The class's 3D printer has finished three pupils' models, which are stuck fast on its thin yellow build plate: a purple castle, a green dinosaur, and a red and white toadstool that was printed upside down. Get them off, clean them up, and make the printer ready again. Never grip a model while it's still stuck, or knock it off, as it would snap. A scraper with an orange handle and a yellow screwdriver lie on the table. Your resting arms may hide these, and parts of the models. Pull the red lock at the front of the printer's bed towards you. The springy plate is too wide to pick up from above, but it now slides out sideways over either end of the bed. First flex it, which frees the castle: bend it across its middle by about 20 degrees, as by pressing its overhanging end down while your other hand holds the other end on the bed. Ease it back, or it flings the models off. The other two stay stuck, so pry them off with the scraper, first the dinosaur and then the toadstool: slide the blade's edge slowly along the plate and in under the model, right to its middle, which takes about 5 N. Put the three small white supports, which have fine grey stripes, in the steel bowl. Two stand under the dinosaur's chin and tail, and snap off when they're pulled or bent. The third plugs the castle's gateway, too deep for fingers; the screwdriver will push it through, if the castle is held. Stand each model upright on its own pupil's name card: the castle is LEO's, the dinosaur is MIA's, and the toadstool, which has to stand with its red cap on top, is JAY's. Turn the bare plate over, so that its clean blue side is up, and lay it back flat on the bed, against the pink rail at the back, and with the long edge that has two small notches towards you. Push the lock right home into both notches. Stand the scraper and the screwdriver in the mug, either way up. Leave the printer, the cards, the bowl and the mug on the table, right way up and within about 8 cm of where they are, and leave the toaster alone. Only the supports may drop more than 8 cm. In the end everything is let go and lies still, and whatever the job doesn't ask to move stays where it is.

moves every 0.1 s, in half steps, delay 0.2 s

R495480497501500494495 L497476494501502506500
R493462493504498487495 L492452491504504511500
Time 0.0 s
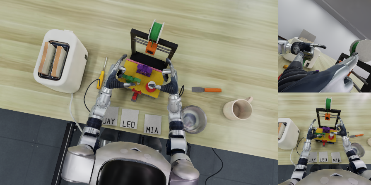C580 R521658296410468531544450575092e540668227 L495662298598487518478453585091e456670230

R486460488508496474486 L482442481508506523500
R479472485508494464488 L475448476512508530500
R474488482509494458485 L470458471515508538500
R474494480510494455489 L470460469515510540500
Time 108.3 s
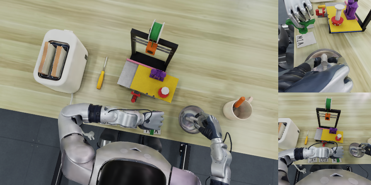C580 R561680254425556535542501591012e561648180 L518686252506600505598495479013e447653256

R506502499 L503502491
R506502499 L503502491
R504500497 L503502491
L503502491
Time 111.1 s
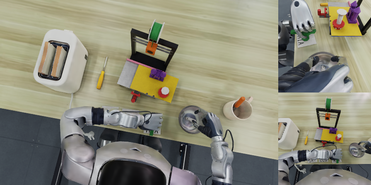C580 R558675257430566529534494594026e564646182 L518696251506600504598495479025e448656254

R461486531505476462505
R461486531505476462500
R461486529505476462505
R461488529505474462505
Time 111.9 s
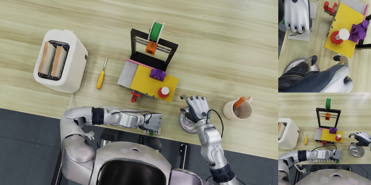C580 R544667269460590518495478597035e573645198 L518696251506600504598495479025e448656254

R464492527503476461505
R464492527503476461505
R479498516502486475500
R480498516500488478505e491514540
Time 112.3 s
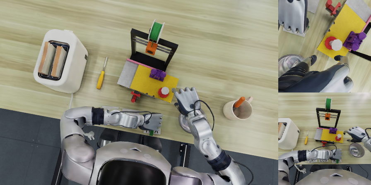C580 R537664275479596517474478594039e574645209 L518696251506600504598495479025e448656254

R483498517500488478500e489514541
R480490524506484475500
R490498514503490481500
R492496512501492486500
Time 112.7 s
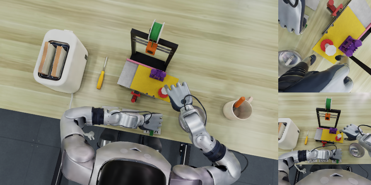C580 R533663277490598517463481591041e573647217 L518696251506600504598495479025e448656254

R490494514501494486500
R489492516503492485500
R488494514503492485500
R490494514503492485500
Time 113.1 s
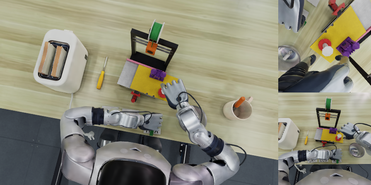C580 R531662279497599517456484589041e572646222 L518696251506600504598495479025e448656254

R489492516504492487500
R494494511504496491500
R497496509503500495500
R501494506
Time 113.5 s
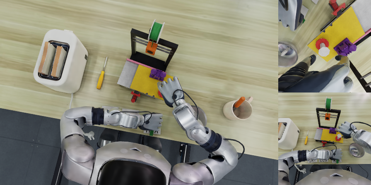C580 R529662280502598517452486586041e572646225 L518696251506600504598495479025e448656254

R499494506
R501492506
R501492506
R499492506
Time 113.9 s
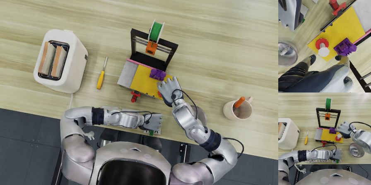C580 R529662280504598517452487586041e571646226 L518696251506600504598495479025e448656254

R499492506
R499492506
R499492506
R499492506
R499492506
R499494506
R501498504
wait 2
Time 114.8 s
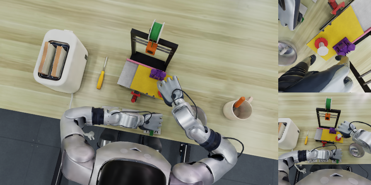C580 R529661281504598519451485586041e571647226 L518696251506600504598495479025e448656254

hold
R500524502 L500474500
R500542502 L500454500
R500544500 L504450499
R500532500 L500458502
R498526500 L501462504
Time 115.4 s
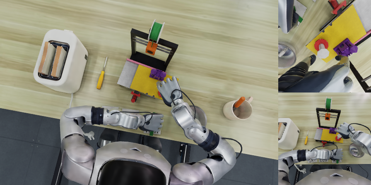C580 R529667281504598519452486587042e571648224 L518691250506600505597496478025e448655255

R498522498 L501464504
R498518498 L501470504
R498516498 L499476504
R498514498 L499480506
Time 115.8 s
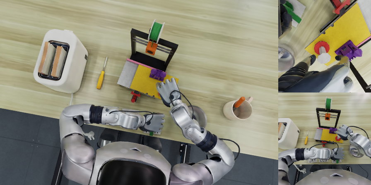C580 R529670281504598519452485586042e570650223 L518686250506600504597495478025e448654256

R498514498 L501486506
R498516498 L501492506
R498520498 L501494506
R498514498 L501496504
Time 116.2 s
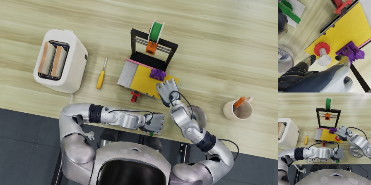C580 R529672281504598519452485586042e570650223 L518684250506600504597495478025e448653257

R498508498 L501496504
R497504496 L501496504
R497502496498498500460 L501496506
R497502496498498500460 L501496506
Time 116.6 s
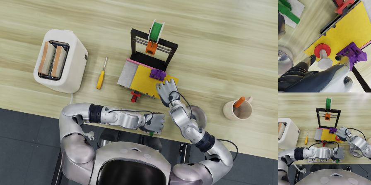C580 R529674281504598519452485586042e570651222 L518683250506600504597495478026e448653257

R495502497498498500485 L501496504
R498502498500498500489 L501498504
R498500498500498500489 L501498504
R498500498500498500489 L501498504
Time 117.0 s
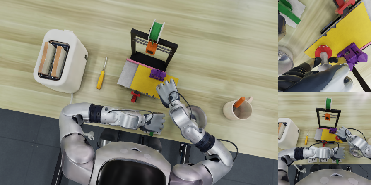C580 R529674281505598519451486586014e570651222 L518683250506600504597495478026e448653257

L501498504
L501498504
L501498504
hold
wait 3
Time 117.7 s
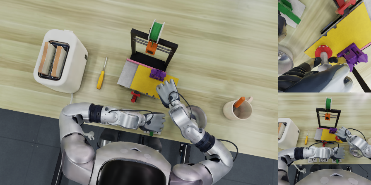C580 R529674281505598519451486586014e570650223 L519683250506600504597495478026e447653257

R498470498 L494482509488490492505
R498440500 L489462516477480484505
R500430502 L485448519469474477506
R502440502 L488442514467474473505
R502464500 L489442516467474473506
R502478500 L491440516466474472505
